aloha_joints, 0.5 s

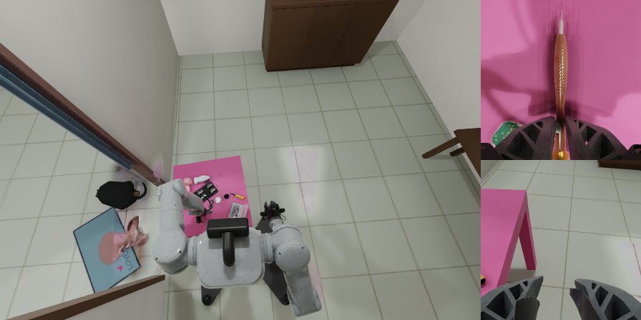R joints -137 -76 88 -108 9 4 -3, 260 -216 184, 80 9 -59, 12 -99 1, 27. L joints 23 -76 79 -73 23 3 -7, 238 235 18, -1 0 -100, 9 100 0, 7. Camera 2 -47 1475, 40 0 -92, -4 -100 -2
[0.396, -1.321, 1.386, -1.269, 0.396, 0.052, -0.124, 0.08, -2.395, -1.331, 1.528, -1.878, 0.160, 0.064, -0.046, 0.35]

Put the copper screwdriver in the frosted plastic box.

[0.253, -1.257, 1.352, -1.468, 0.309, 0.109, -0.188, 0.00, -2.395, -1.331, 1.528, -1.878, 0.160, 0.064, -0.046, 0.34]
